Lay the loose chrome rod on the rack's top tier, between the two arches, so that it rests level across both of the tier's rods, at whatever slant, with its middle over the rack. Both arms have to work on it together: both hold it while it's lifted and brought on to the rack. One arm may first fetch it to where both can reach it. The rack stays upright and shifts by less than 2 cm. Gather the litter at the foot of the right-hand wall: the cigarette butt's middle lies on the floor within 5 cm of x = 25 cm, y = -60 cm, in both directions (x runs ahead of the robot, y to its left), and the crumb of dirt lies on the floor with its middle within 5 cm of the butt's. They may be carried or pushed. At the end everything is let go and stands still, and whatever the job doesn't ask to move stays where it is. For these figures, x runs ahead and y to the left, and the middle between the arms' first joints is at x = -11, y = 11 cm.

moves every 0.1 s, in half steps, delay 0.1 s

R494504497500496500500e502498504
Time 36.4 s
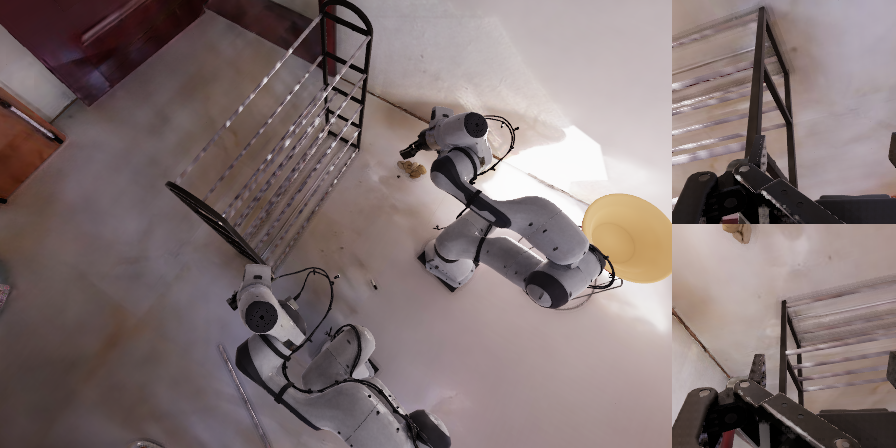C571 R564767414470588537426503432088e650723292 L430767293468588535424498435088e538724188

R479512491500486494500e506490517
R453528480498472490500e511480535
R428542468500458486500e514468555
R413552453500444483500e513462570
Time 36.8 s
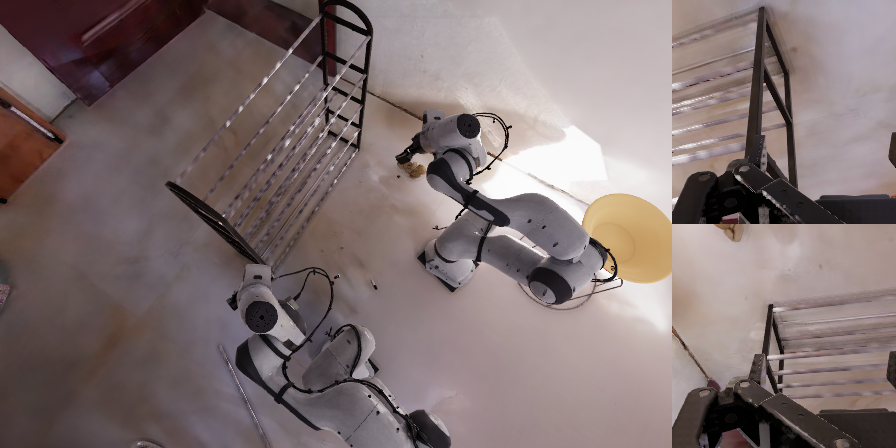C571 R555772410470590531441508419088e651720298 L430767293468588535424498435088e538724188

R404564433501434482500e510458579
R397574413501424479500e501454589
R397584396502416477500e488452596
R404588378504410476500e473452598
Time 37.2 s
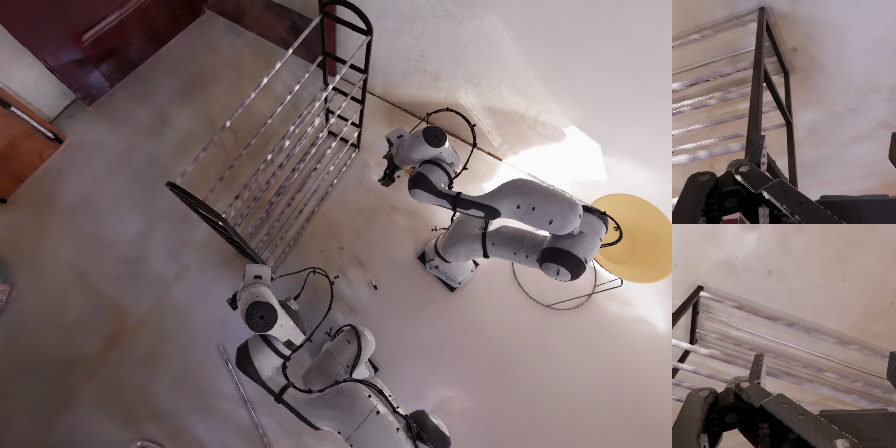C571 R535787392472595516496515401088e650712315 L430767293468588535424498435088e538724188

R416594362504406476500e459454596
R433598347504404476500e444458588
R451600340504402479500e433462577
R472598335504400479500e424468563
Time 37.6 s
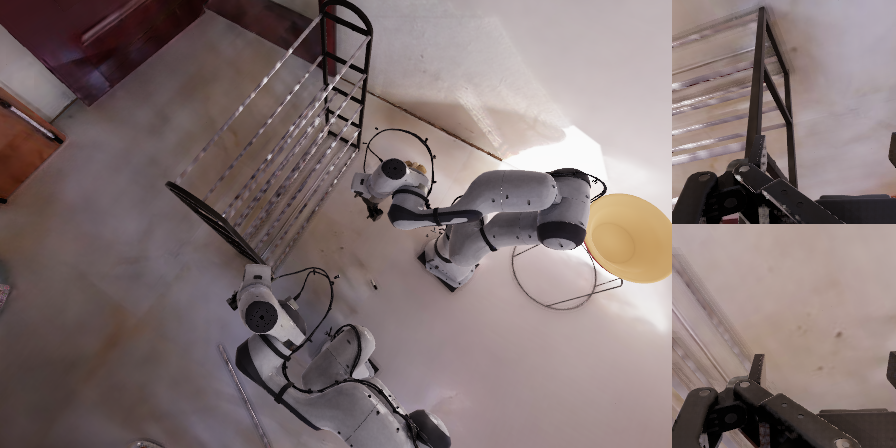C571 R521810357486599502572512432088e638702334 L430767293468588535424498435088e538724188

R496598336502402480500e419474547
R515592345502406480500e416480533
R529588359502412483500e417484518
R541578376502420483500e424490505
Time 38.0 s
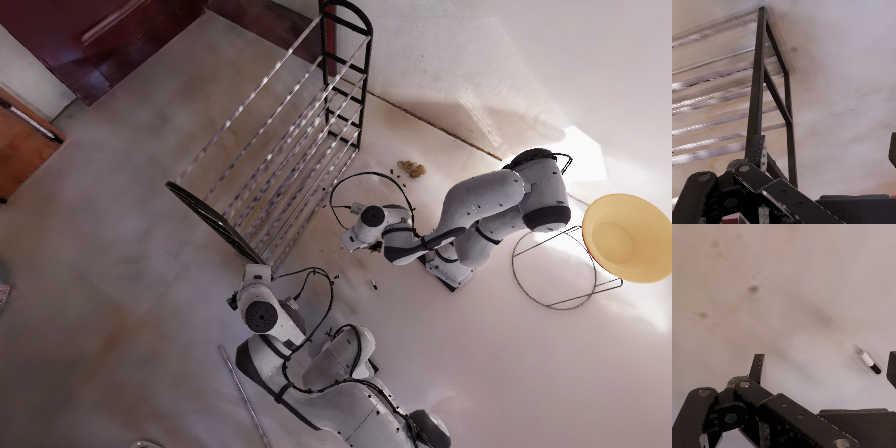C571 R525829325500600500600500495088e623698340 L430767293468588535424498435088e538724188

R545570394502428486500e433494495
R546558414501440487500e445496489
R542548435501452490500e456498486
R534534455500464492500e470500488
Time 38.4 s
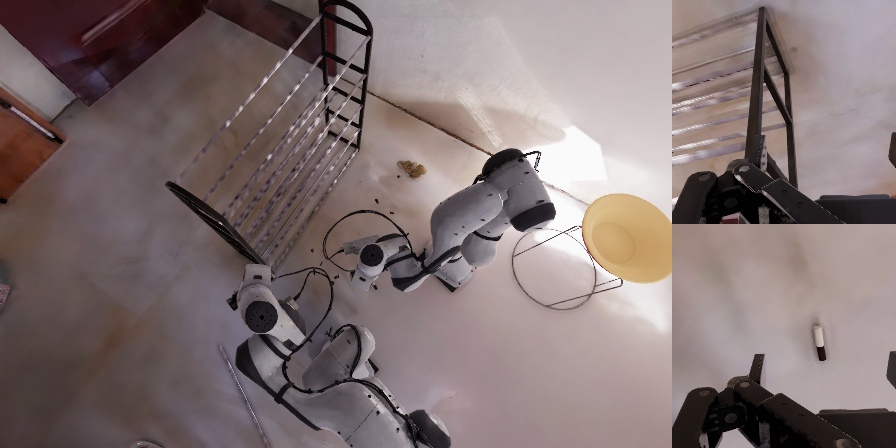C571 R534841309509600504593490536088e612697339 L430767293468588535424498435088e538724188

R518518476498480496500e484500493
R505506491499494499500e494500497
hold
hold
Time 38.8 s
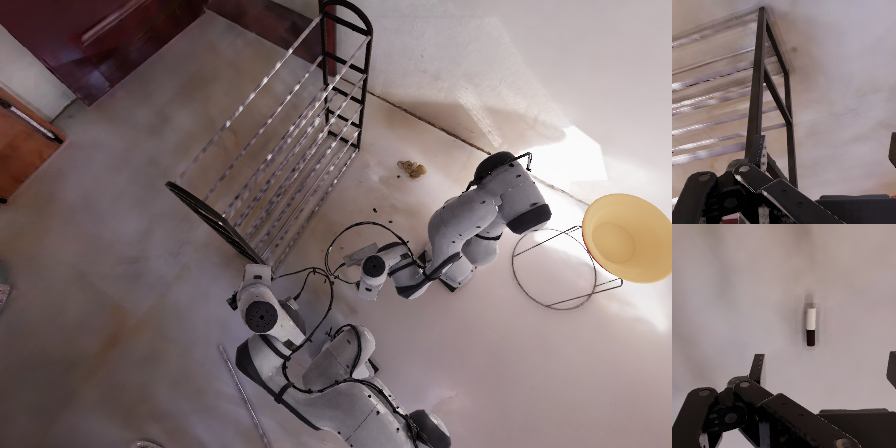C571 R536842306510599504590490541088e610697338 L430767293468588535424498435088e538724188

hold
hold
R503518500500500500485
R507534498500500500485
R508556497500498500463
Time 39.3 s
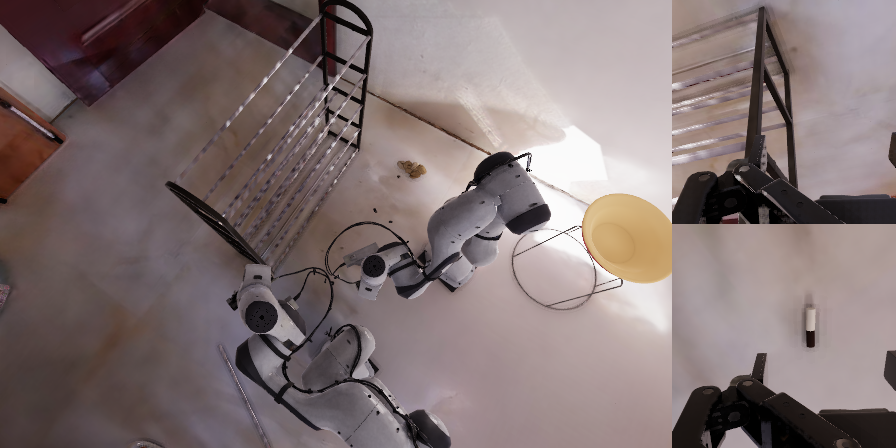C571 R537845307510599504590489541075e607698336 L430767293468588535424498435088e538724188

R507562496500498500473
R504540496500500500475
R503532497500500500467
R504528496499500501477
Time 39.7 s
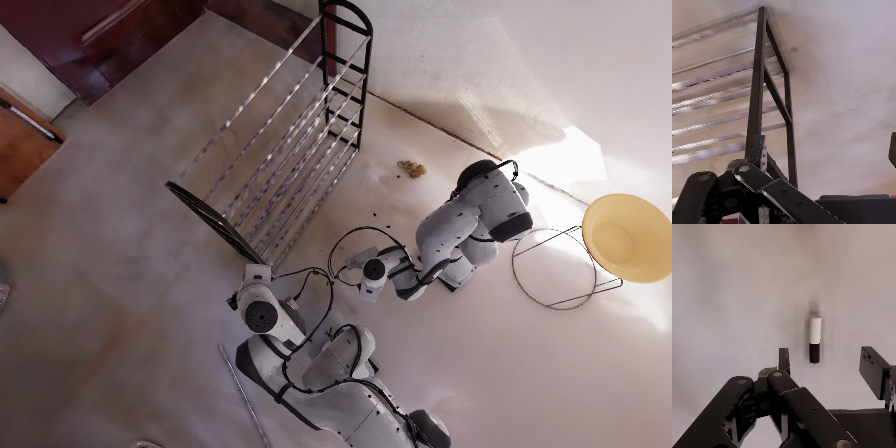C571 R538855306510599504590489542041e596699332 L430767293468588535424498435088e538724188

R506540497500500500486
R504530498
R500518497
R500514497
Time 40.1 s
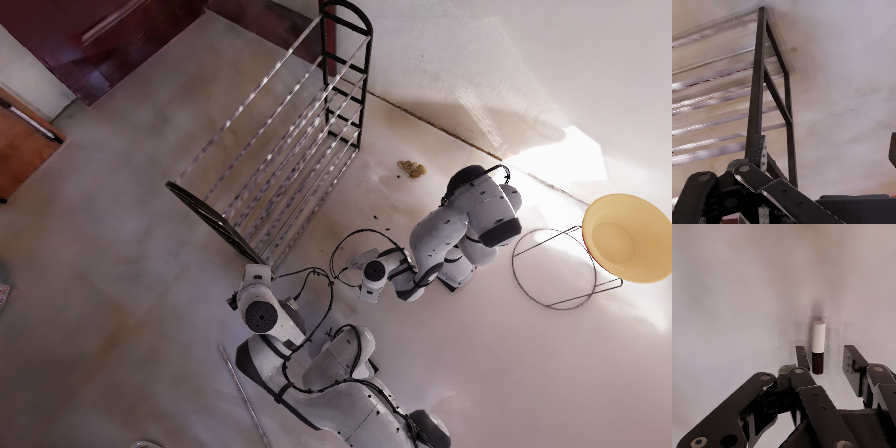C571 R538860306510599504590489542032e591701330 L430767293468588535424498435088e538724188

R501520499
R501520499
R500512497
R500508497
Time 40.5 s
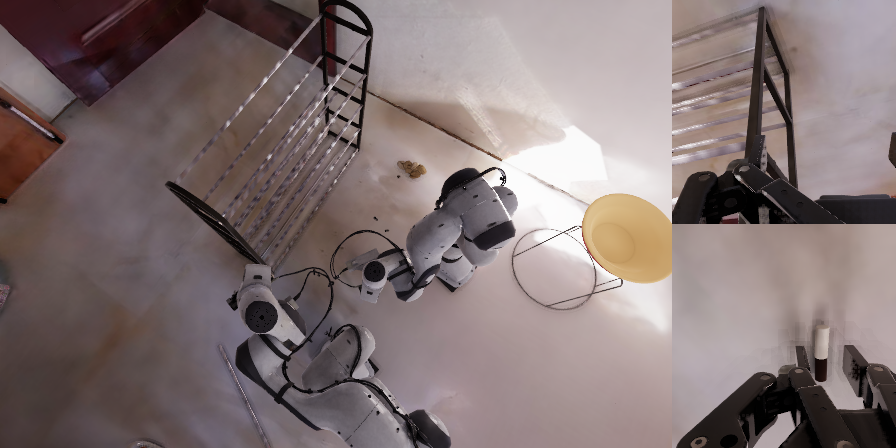C571 R539863307510599504590489542032e588702328 L430767293468588535424498435088e538724188

R500508497
R501508499
R501508499
R500506497501500501468
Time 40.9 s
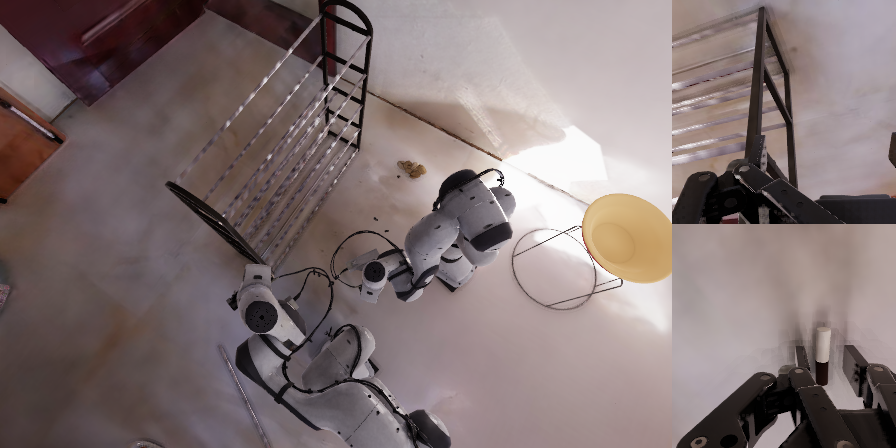C571 R539865307510599504590489542030e587702328 L430767293468588535424498435088e538724188

R500504497501500501468
R499504499500500500471
R500504500500500500481
R499502501500500500490
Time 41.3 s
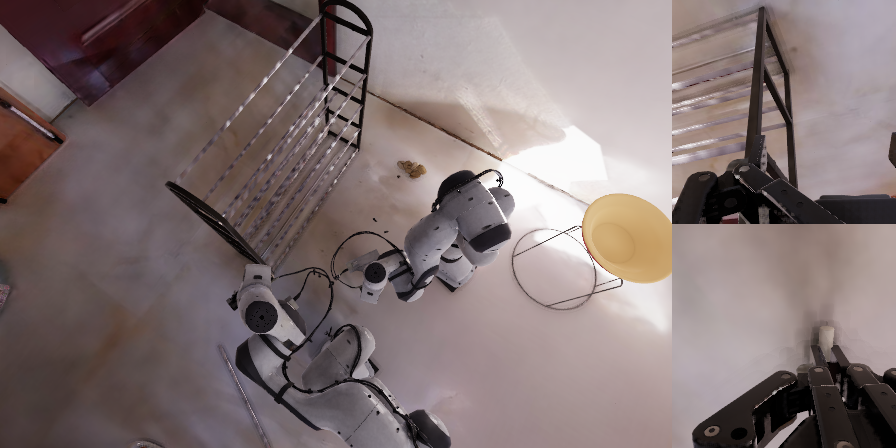C571 R539865306510599504590489542009e586702327 L430767293468588535424498435088e538724188

R500502500500500500491
R500502500500500500491
R500502500500500500491
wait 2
R497476500
R494450500
R492412517500508500491
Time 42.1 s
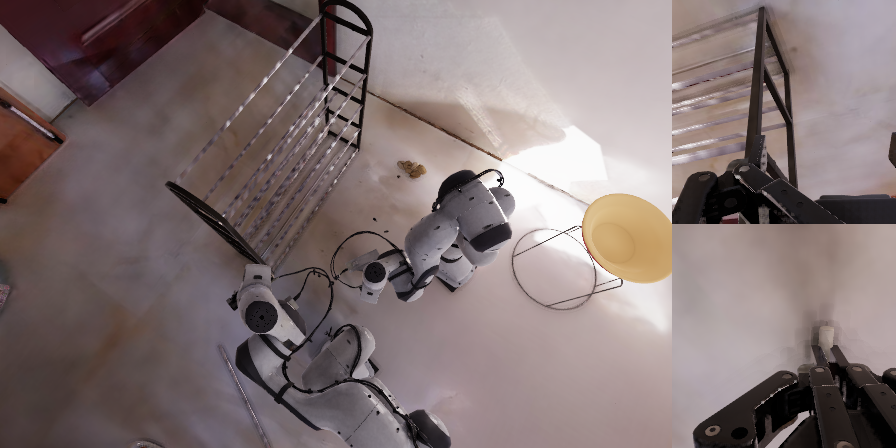C571 R538859306509599504591490541009e594700331 L430767293468588535424498435088e538724188

R492396537500514500491
R496424560501520501491
R499456565501520501491
R501490540501512501491
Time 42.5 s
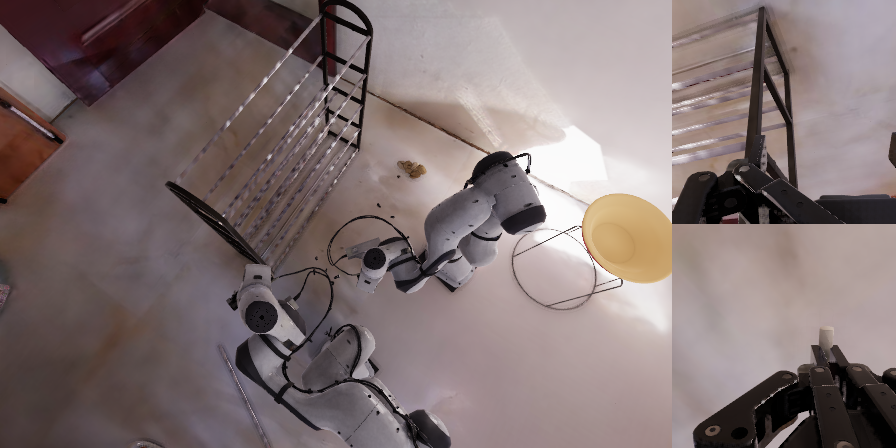C571 R536846316509600503595491529009e608697338 L430767293468588535424498435088e538724188

R498492540501514501491
R498492551501520501491
R500494575500522503491
R500496572500522503491
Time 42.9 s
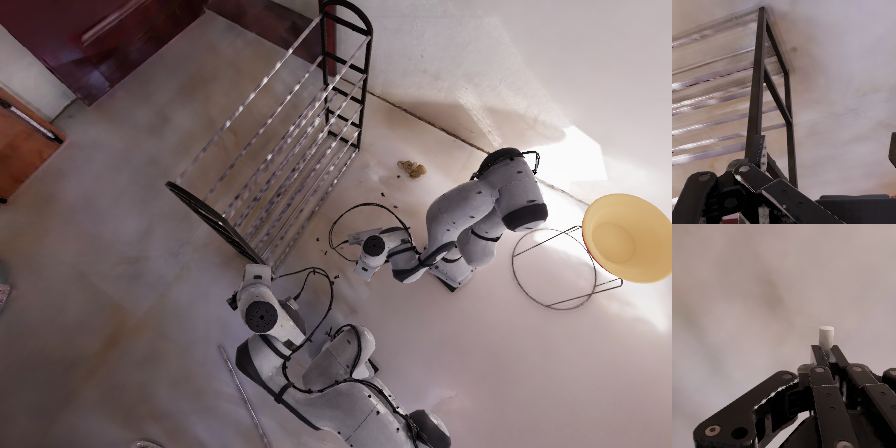C571 R535845327508600502598492516009e611697340 L430767293468588535424498435088e538724188

R499498565500522503492
R497498567501522501491
R499498571502522504492
R502498568502524504492
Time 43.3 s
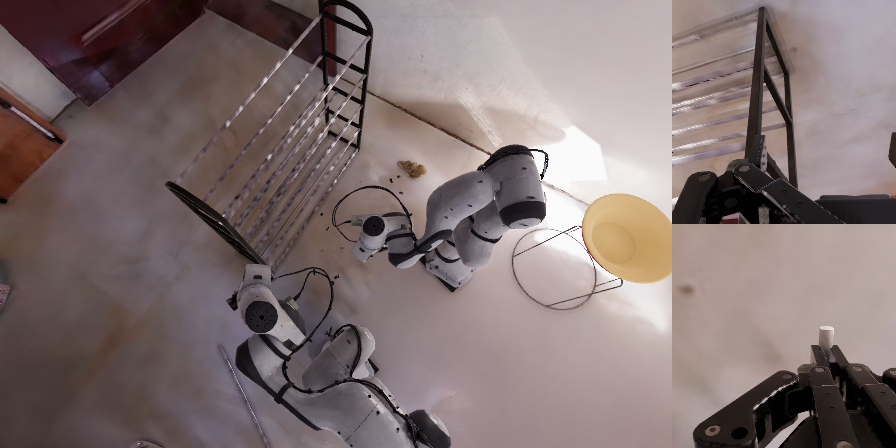C571 R535845341507600502600493499009e613697342 L430767293468588535424498435088e538724188

R506498566500524503492
R507498568501524501492
R509498566501524501492
R512498566501524501492
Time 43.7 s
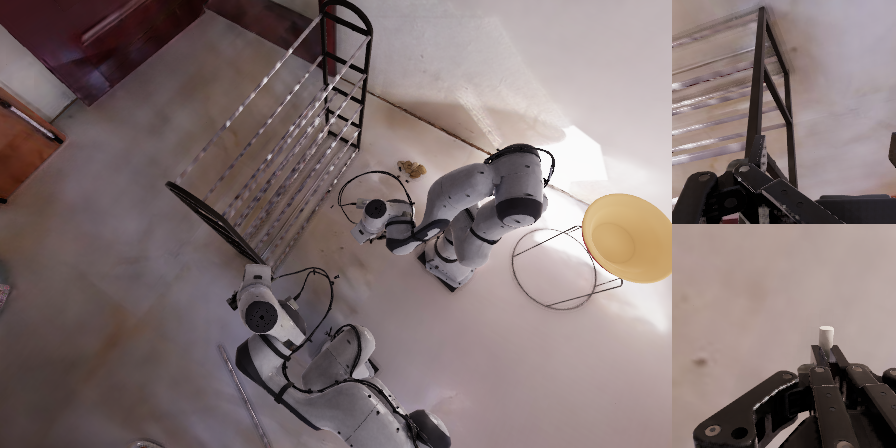C571 R536845357505600501597495478009e615697344 L430767293468588535424498435088e538724188

R517498566500524503492
R520498566502524504492
R526498563501524501492
R528498560501524501492
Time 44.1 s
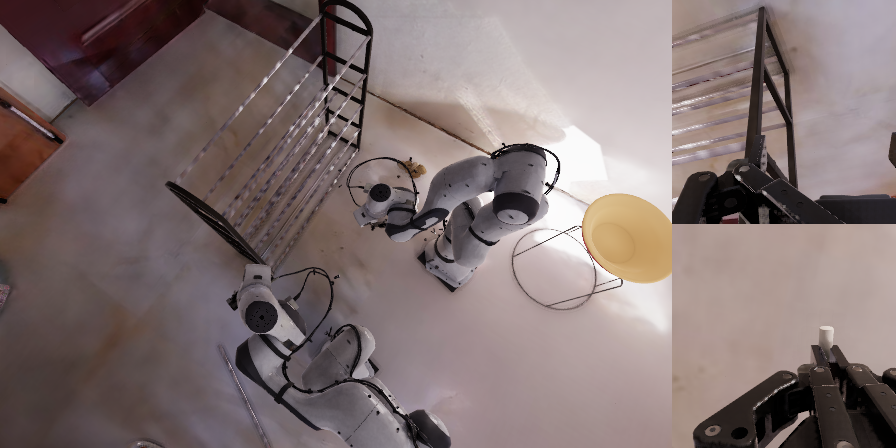C571 R540846369504600501593497463009e616697344 L430767293468588535424498435088e538724188

R530496559501524501492
R533496559500524503492
R540498554500524503492
R542498554500524503492
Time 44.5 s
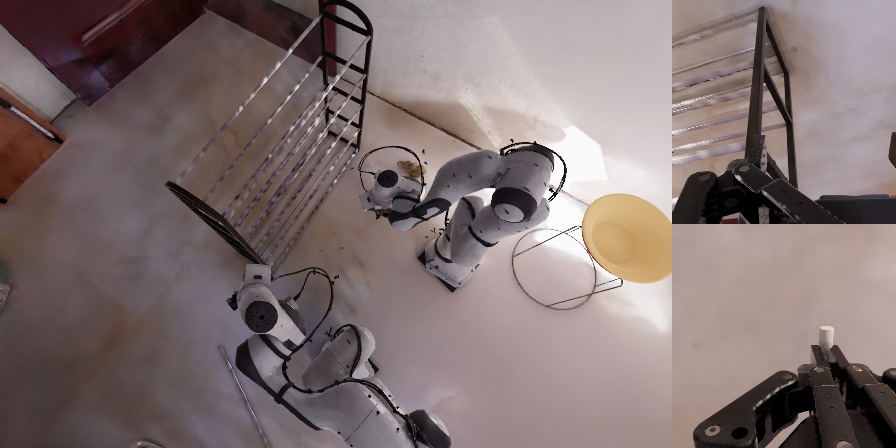C571 R547845381503600500584498446009e618698344 L430767293468588535424498435088e538724188

R545498551501522501492
R545498548501522501492
R548498545500522500492
R549498544499522501492
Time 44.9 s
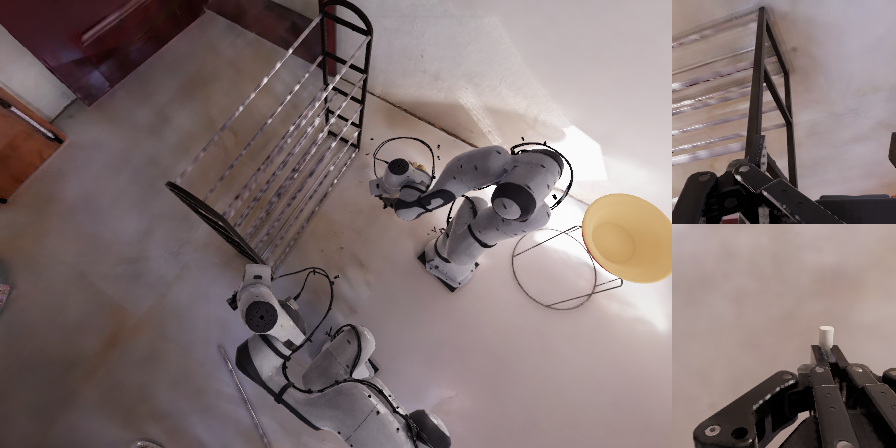C571 R557846393502600500572499431009e621698344 L430767293468588535424498435088e538724188

R552496544500522500492
R553498543501520501492
R553498540501520501492
R552498541500522503492
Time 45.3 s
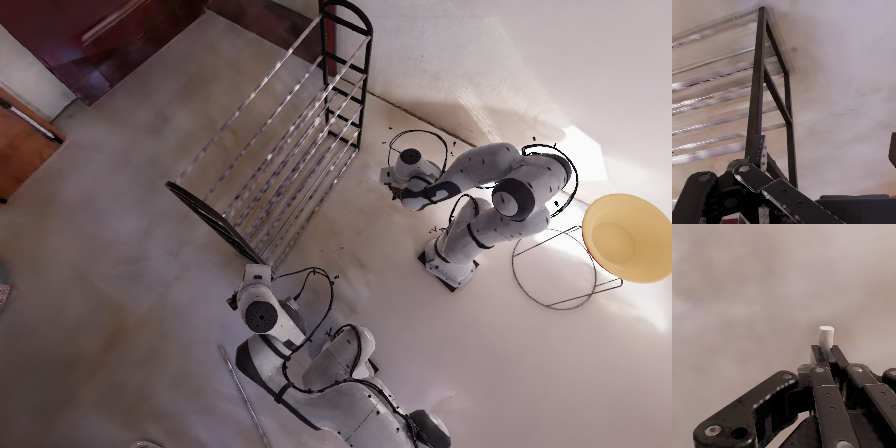C571 R567846401501600501561500421009e623698343 L430767293468588535424498435088e538724188

R552498541500522500492
R551498545500522500492
R551498545500522500492e509502508
R549498547500522500492e506502511
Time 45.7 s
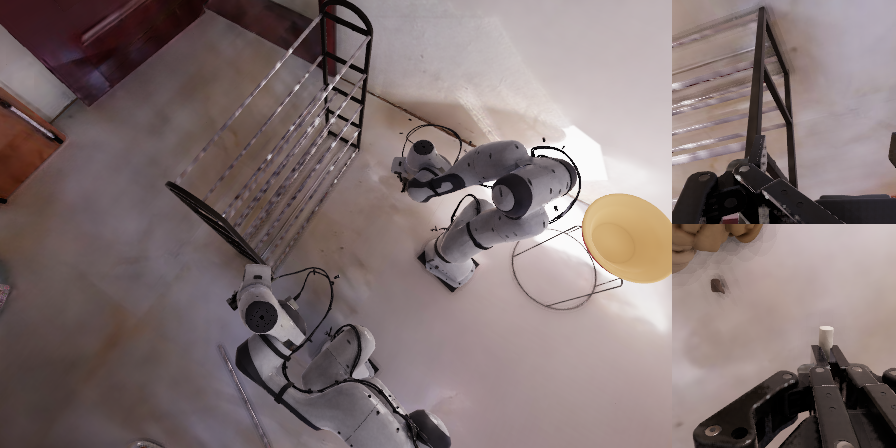C571 R579846412501600500545500411009e624698344 L430767293468588535424498435088e538724188

R549498544500522500492
R548500545500522500492
R548500548499524501492
R545500548499524501492
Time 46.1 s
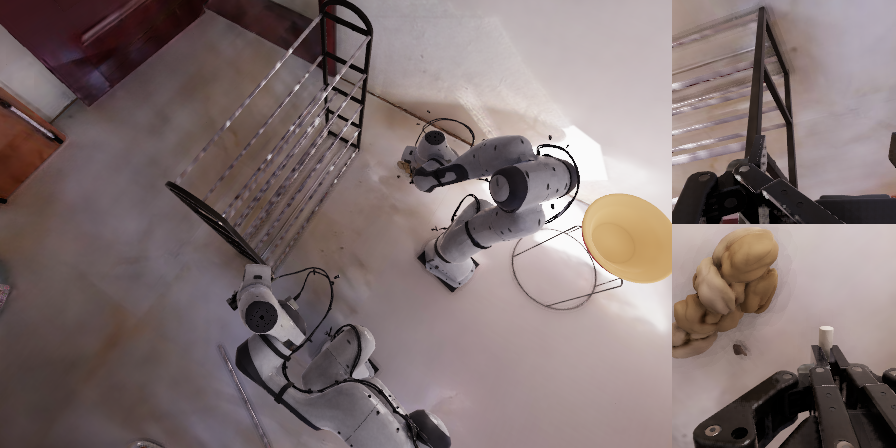C571 R588846421500600501531500405009e624698346 L430767293468588535424498435088e538724188

R542500548499524501492
R542500548500524500492
R542500551500524500492
R542500551500526500492
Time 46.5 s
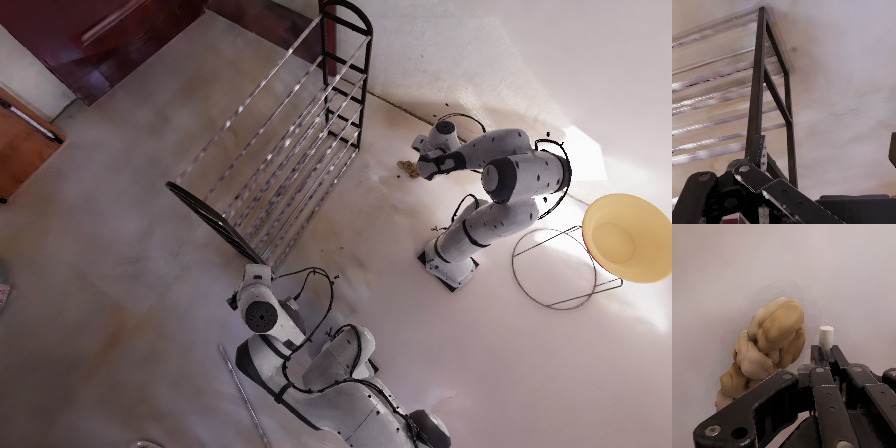C571 R599846432501600501510501400009e618699353 L430767293468588535424498435088e538724188

R538500553499526501492
R535500553499526501492
R534500554499526501492
R534498554499526501492
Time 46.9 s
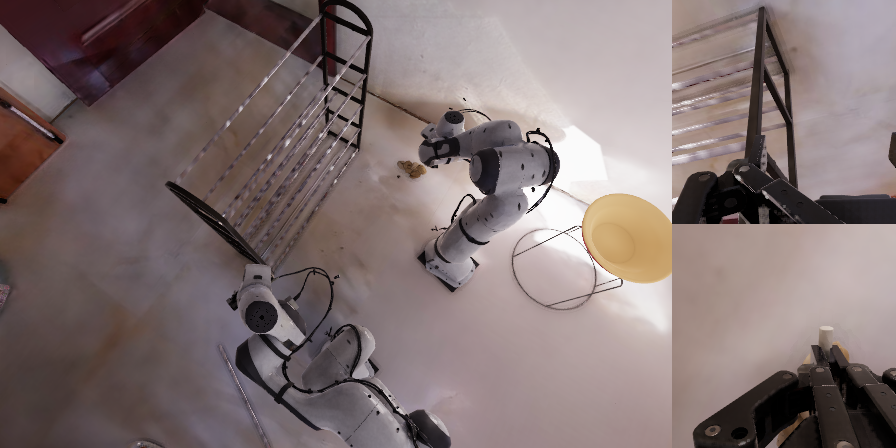C571 R607846442501600501492501400009e612700359 L430767293468588535424498435088e538724188

R531498554499528501492
R531500554499528501492
R533500556499528501492
R531500557499528501492
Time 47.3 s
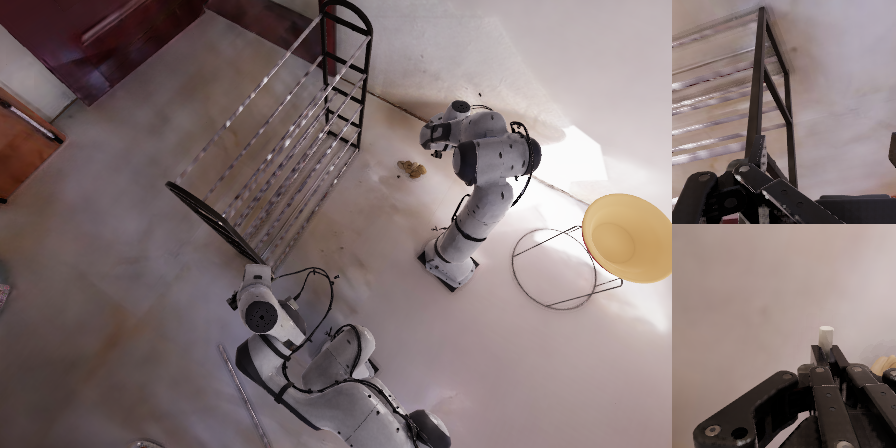C571 R615846454501600501470501404009e603703367 L430767293468588535424498435088e538724188

R530502556497528503492
R528508554497528503492
R525526549499524501492
R517538543500520503492
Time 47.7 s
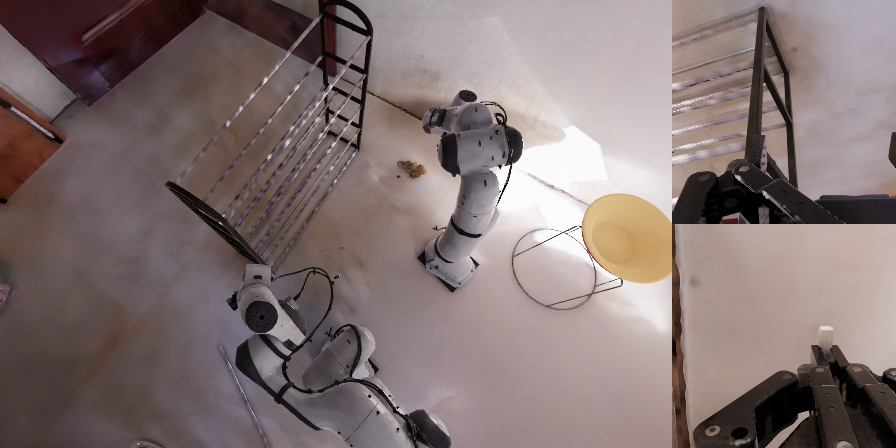C571 R622848465501600500452501412009e596708377 L430767293468588535424498435088e538724188

R505530524500512503492
R500528514
R494528506500504503492
R499538507
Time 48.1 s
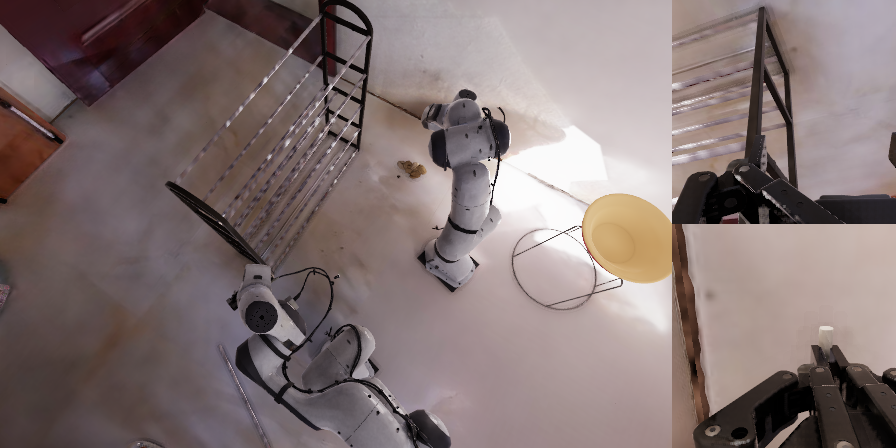C571 R624855469501600500446501416009e593714384 L430767293468588535424498435088e538724188

R500528508
R493516507
R493514502
R494518500
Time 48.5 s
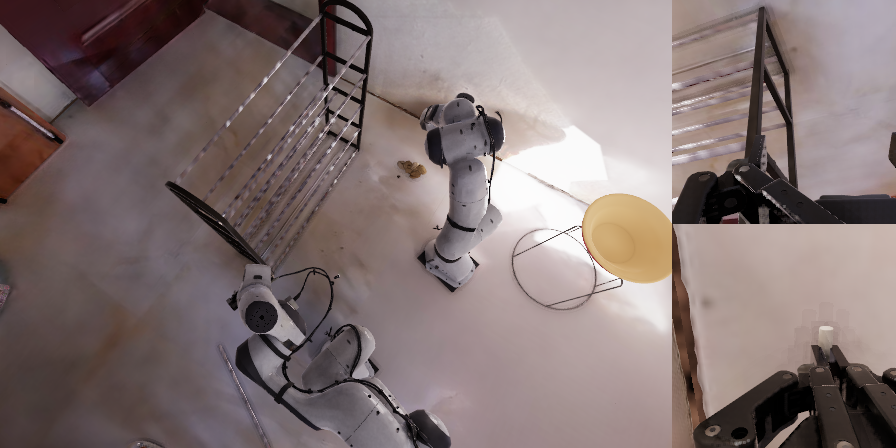C571 R625861469501600500446501416009e592717389 L430767293468588535424498435088e538724188

R493518502
R492512503
R494506503
R496508502
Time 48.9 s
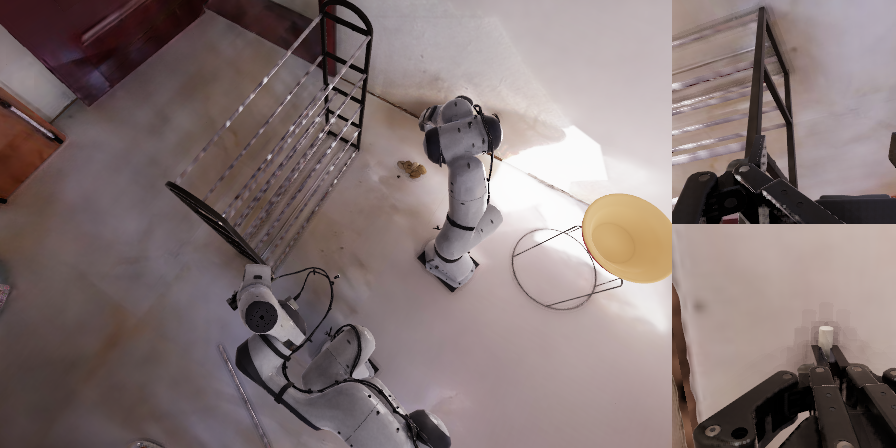C571 R625863470501600500446501416009e591719391 L430767293468588535424498435088e538724188

R493510502
R493508502
R493502502
R493498502
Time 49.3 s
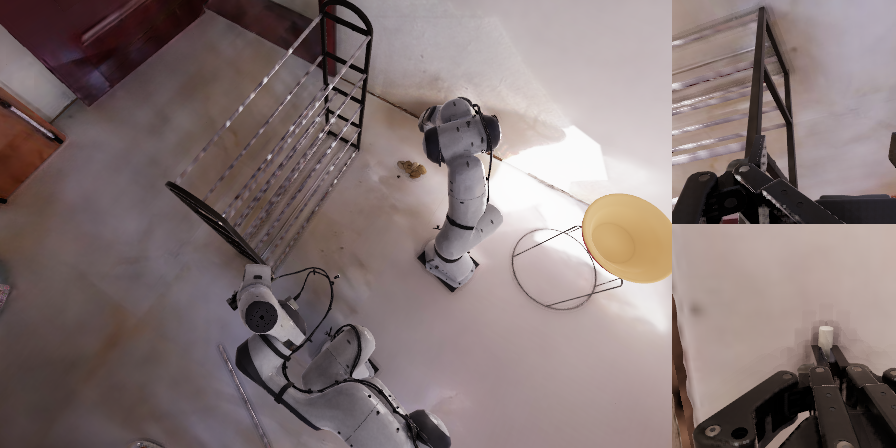C571 R625865470501600500446501416009e591720391 L430767293468588535424498435088e538724188

R494498500
R493498499
R493498499
R494498500
hold
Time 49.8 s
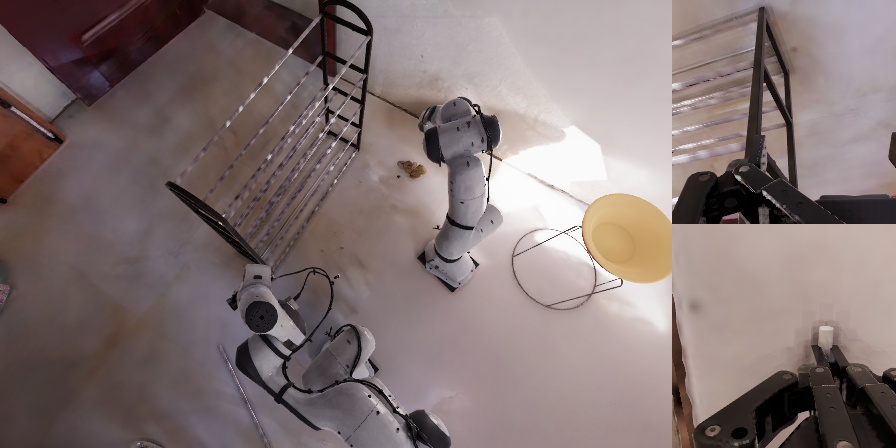C571 R624865470501600500446500416009e591720391 L430767293468588535424498435088e538724188

hold
R497498500500502500531
R497496500500502500531
R500496500500500500530
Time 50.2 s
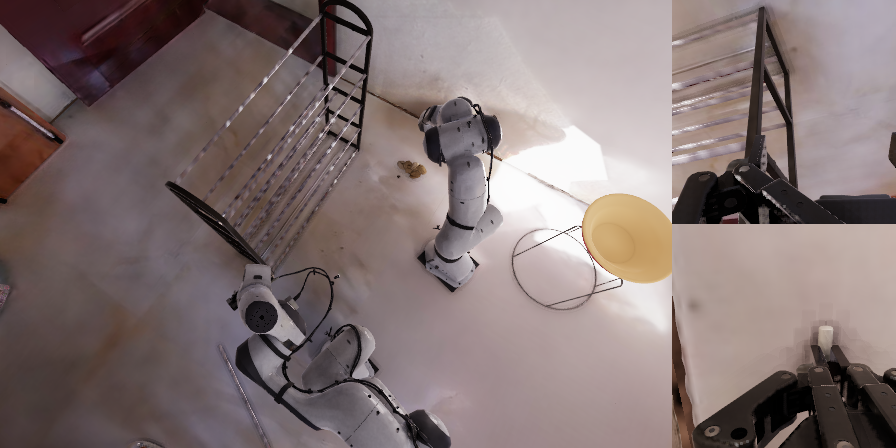C571 R624865470500600500445500416023e592719391 L430767293468588535424498435088e538724188

R501494499500500500521
R503468497500500500517
R501440499500500500508
R500406497500500500512
